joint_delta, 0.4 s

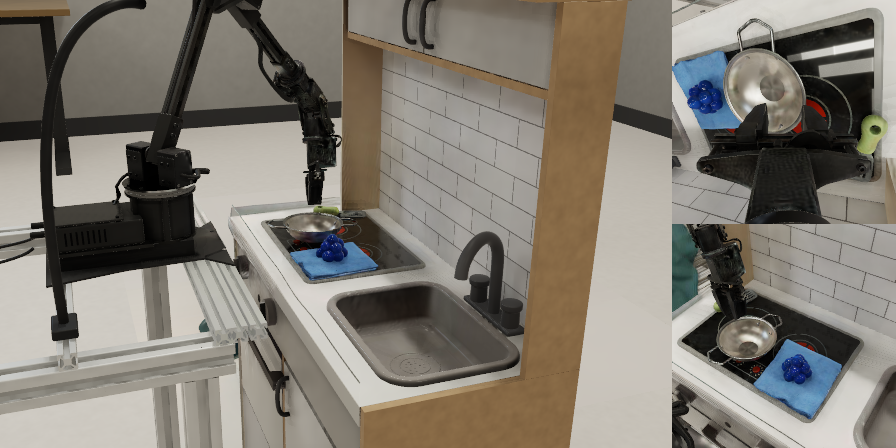R joints 34 27 18 -15 61 54, 264 131 118, -8 -36 -93, 18 91 -37, 31. Camera -100 -1027 513, 31 89 -34, 95 -33 1

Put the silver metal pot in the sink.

R540531456491535529499
